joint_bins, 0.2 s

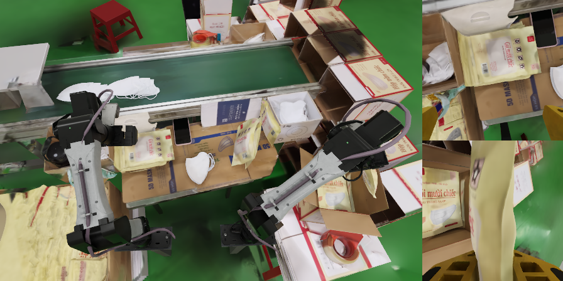R joints -61 79 109 -77 13 -62, 124 -493 383, 14 -69 -71, -11 -73 68, 19. L joints 13 77 97 -83 5 12, 276 250 309, 47 2 -88, 0 -100 -2, 94. Camera -134 -38 957, 51 -3 -86, -4 -100 1

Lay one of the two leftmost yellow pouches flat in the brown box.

124 128 125 132 127 124 0 128 128 128 128 128 128 255
